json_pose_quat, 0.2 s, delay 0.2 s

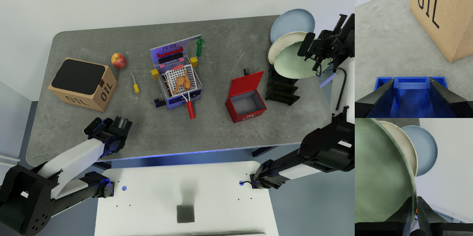R 440 -502 287, 76 -28 -59, 55 -19 81, 5. L 239 341 66, 52 64 -56, 77 -64 -2, 38. Camera -38 14 801, 38 -1 -92, -5 -100 -2
{"right": {"position": [0.440, -0.502, 0.287], "rotation": [0.374, 0.727, 0.514, 0.259], "gripper": 0.005}, "left": {"position": [0.239, 0.341, 0.066], "rotation": [0.205, -0.802, -0.371, -0.421], "gripper": 0.038}}

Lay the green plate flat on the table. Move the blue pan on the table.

{"right": {"position": [0.441, -0.502, 0.289], "rotation": [0.375, 0.726, 0.513, 0.262], "gripper": 0.000}, "left": {"position": [0.251, 0.372, 0.075], "rotation": [0.229, -0.756, -0.351, -0.503], "gripper": 0.000}}
